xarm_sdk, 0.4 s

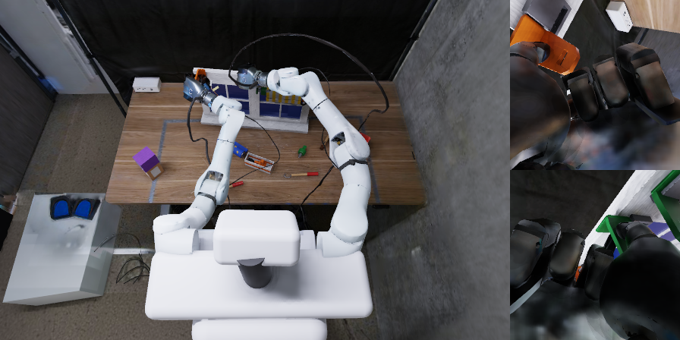R 757 59 337, 78 0 -63, -13 -98 -16, 4, tips -16 -154 238, -18 -167 239, -5 -142 145, 20 -138 143, 37 -147 131. L 780 276 337, 90 2 -44, -5 100 -5, 4, tips -37 159 225, -38 173 223, -20 155 132, 0 156 130, 15 166 116. Camera -180 -10 1308, 46 2 -89, 2 -100 -2
right.set_servo_cartesian([756.6, 58.6, 336.6, -166.1, -49.4, -18.3])
right.set_gripper_position(37)
right.move_thumb(-16.1, -154.2, 238.0)
right.move_index(-17.6, -166.6, 238.6)
right.move_middle(-5.0, -142.1, 144.8)
right.move_ring(20.5, -138.0, 143.3)
right.move_little(36.7, -147.4, 131.1)
left.set_servo_cartesian([779.7, 275.7, 337.0, -172.9, 63.9, -170.7])
left.set_gripper_position(37)
left.move_thumb(-37.1, 159.2, 224.7)
left.move_index(-37.8, 173.3, 223.1)
left.move_middle(-19.7, 154.6, 132.4)
left.move_ring(0.2, 155.6, 130.2)
left.move_little(14.8, 166.0, 116.0)

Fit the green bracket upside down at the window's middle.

right.set_servo_cartesian([756.0, 58.5, 331.4, -166.2, -49.4, -18.2])
right.set_gripper_position(0)
right.move_index(-17.7, -167.0, 238.8)
right.move_ring(20.5, -137.9, 143.5)
left.set_servo_cartesian([780.1, 277.2, 330.4, -172.0, 63.4, -169.9])
left.set_gripper_position(0)
left.move_thumb(-37.4, 158.6, 225.1)
left.move_index(-37.9, 173.7, 223.3)
